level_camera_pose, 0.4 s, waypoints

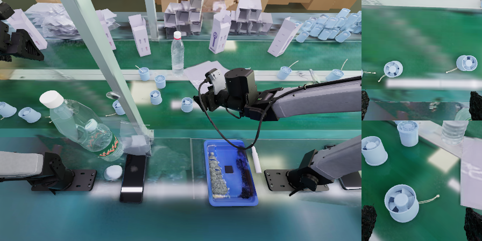R 91 438 393, -56 51 65, 77 1 64, 81. L -438 250 360, 2 90 44, 100 -2 0, 94. Camera 556, 0 85 52, 100 0 0
R523609348444551565577501564081 L390563340502590544600498500094

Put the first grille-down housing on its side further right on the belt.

R519619344434546559567500575080
